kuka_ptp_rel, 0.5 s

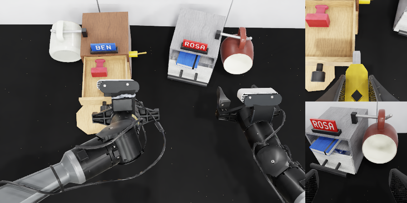R joints 20 68 -33 62 -14 -50, 349 -223 187, 91 13 -40, 9 -99 -11, 80. L joints -58 96 -79 41 61 -75, 320 41 176, 64 2 -77, 4 -100 0, 25. Camera 22 -14 884, 40 -1 -92, -2 -100 0

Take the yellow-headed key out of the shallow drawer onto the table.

R: PTP_REL {A1 -8.63, A2 -5.68, A3 2.09, A4 5.05, A5 10.82, A6 -9.87}
R: GRIP(79.6)
L: PTP_REL {A1 -2.66, A2 3.32, A3 -0.34, A4 1.44, A5 0.63, A6 -5.47}
L: GRIP(19.7)
